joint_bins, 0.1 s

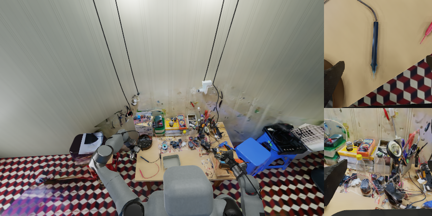R joints -99 62 74 133 42 -30 -25, 424 -338 350, 94 24 -23, 25 -97 1, 100. L joints 147 50 -74 -59 -38 -31 61, 510 292 79, -15 -34 -93, -88 48 -3, 100. Camera -112 66 1334, 70 0 -71, -3 -100 -3

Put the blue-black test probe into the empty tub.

128 128 128 128 128 128 128 255 131 134 128 132 128 124 130 255
